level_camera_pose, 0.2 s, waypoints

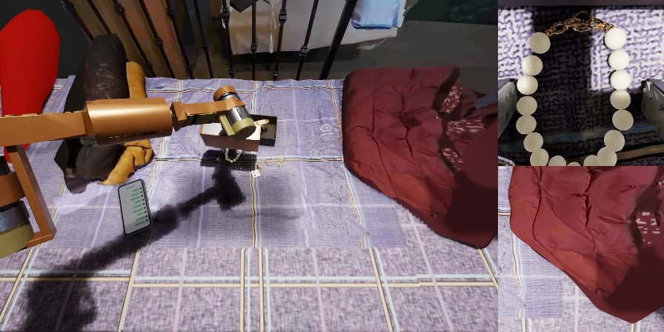R 462 259 258, 0 96 28, 100 -1 2, 84. L -49 564 339, -1 99 16, 99 3 -11, 57. Camera 586, 0 89 45, 100 0 0
R615565315500596528600499502084 L488641335499599516599503489057

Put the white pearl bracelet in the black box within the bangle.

R616565315 L488641335499599516599503489052
